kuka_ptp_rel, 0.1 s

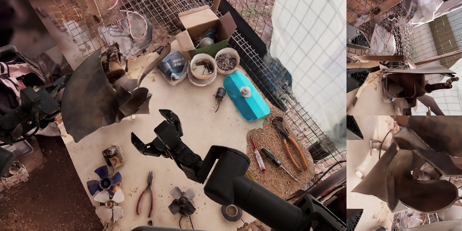R joints -30 -24 64 -111 -40 31 -18, 436 161 135, 58 71 -41, 78 -62 3, 108. L joints 17 65 -1 -95 39 -10 -20, 510 379 188, 84 -47 -28, -54 -79 -28, 37. Camera 141 17 920, 38 7 -92, 16 -99 -1

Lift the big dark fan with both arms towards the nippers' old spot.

R: PTP_REL {A1 -0.59, A2 2.19, A3 0.26, A4 3.35, A5 0.84, A6 -0.95, A7 0.39}
R: GRIP(107.7)
L: PTP_REL {A1 -4.13, A2 -1.49, A3 -2.56, A4 1.06, A5 -1.16, A6 1.50, A7 -0.43}
L: GRIP(38.3)
